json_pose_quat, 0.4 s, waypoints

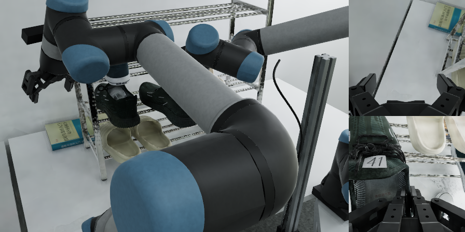R 339 89 302, 56 -18 -81, -1 -98 20, 5. L 311 493 401, 46 18 -87, 36 -93 0, 85. Camera -544 555 787, 79 -37 -49, -42 -91 0
{"right": {"position": [0.339, 0.089, 0.302], "rotation": [0.100, 0.952, 0.022, 0.289], "gripper": 0.005}, "left": {"position": [0.311, 0.493, 0.401], "rotation": [0.049, -0.950, -0.176, -0.253], "gripper": 0.085}}

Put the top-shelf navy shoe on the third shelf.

{"right": {"position": [0.429, 0.140, 0.294], "rotation": [0.155, 0.949, -0.068, 0.267], "gripper": 0.000}}
